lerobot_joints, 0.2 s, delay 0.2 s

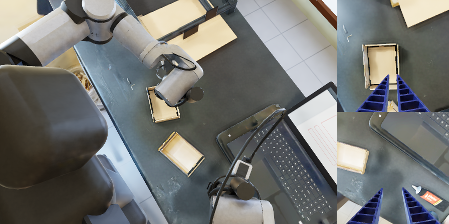R joints -40 -96 43 -129 -82 62 -70, 309 -301 151, 23 13 -96, 49 -87 -1, 40. L joints -87 31 -78 -88 73 93 -55, 381 69 104, 12 28 -95, 91 -40 0, 16. Camera 159 -212 1043, 17 24 -96, 81 -59 0
{"right_j1.pos": -39.9, "right_j2.pos": -96.4, "right_j3.pos": 42.7, "right_j4.pos": -129.1, "right_j5.pos": -82.1, "right_j6.pos": 61.9, "right_j7.pos": -69.8, "right_grip.pos": 39, "left_j1.pos": -86.5, "left_j2.pos": 31.1, "left_j3.pos": -78.0, "left_j4.pos": -88.2, "left_j5.pos": 72.9, "left_j6.pos": 92.8, "left_j7.pos": -55.4, "left_grip.pos": 16}

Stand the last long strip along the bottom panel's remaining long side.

{"right_j1.pos": -39.9, "right_j2.pos": -96.4, "right_j3.pos": 42.7, "right_j4.pos": -129.1, "right_j5.pos": -82.1, "right_j6.pos": 61.9, "right_j7.pos": -69.8, "right_grip.pos": 39, "left_j1.pos": -87.7, "left_j2.pos": 36.0, "left_j3.pos": -77.6, "left_j4.pos": -93.0, "left_j5.pos": 75.0, "left_j6.pos": 93.1, "left_j7.pos": -55.4, "left_grip.pos": 16}
